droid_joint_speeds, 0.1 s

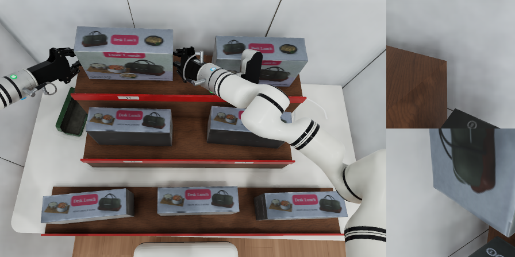R joints 69 89 -121 -70 -125 -39 314, 589 35 341, 68 52 -52, -61 0 -79, 23. L joints -34 -77 79 50 79 60 -226, 584 298 345, 73 -54 -42, 49 -1 87, 23. Camera 161 13 955, 35 -3 -94, 0 -100 3

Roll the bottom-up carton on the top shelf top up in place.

[0.07, 0.16, -0.03, 0.22, -0.14, 0.07, 0.04, 0.60, 0.17, -0.05, 0.23, 0.55, 0.41, -0.50, -0.58, 0.61]
